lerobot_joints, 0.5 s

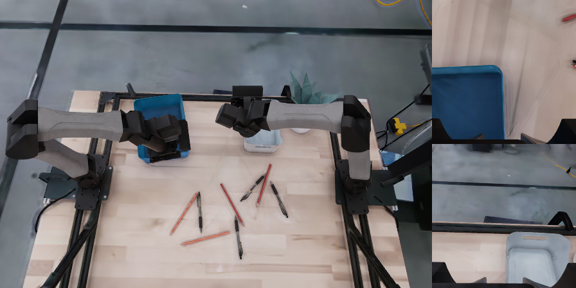R joints -19 117 94 -50 53 65, 222 -72 130, 82 -5 -57, -1 -100 6, 49. L joints 17 79 53 -44 -5 7, 84 215 102, 17 -30 -94, -98 -16 -12, 49. Camera -309 47 1031, 42 -2 -91, 1 -100 3
{"right_j1.pos": -18.7, "right_j2.pos": 117.2, "right_j3.pos": 94.0, "right_j4.pos": -50.1, "right_j5.pos": 53.3, "right_j6.pos": 64.9, "right_grip.pos": 66, "left_j1.pos": 17.5, "left_j2.pos": 78.9, "left_j3.pos": 52.6, "left_j4.pos": -43.9, "left_j5.pos": -4.8, "left_j6.pos": 7.4, "left_grip.pos": 66}

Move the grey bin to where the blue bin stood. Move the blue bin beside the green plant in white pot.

{"right_j1.pos": -18.8, "right_j2.pos": 119.6, "right_j3.pos": 93.9, "right_j4.pos": -50.7, "right_j5.pos": 54.4, "right_j6.pos": 65.3, "right_grip.pos": 66, "left_j1.pos": 17.5, "left_j2.pos": 78.9, "left_j3.pos": 52.6, "left_j4.pos": -43.9, "left_j5.pos": -4.9, "left_j6.pos": 7.4, "left_grip.pos": 65}
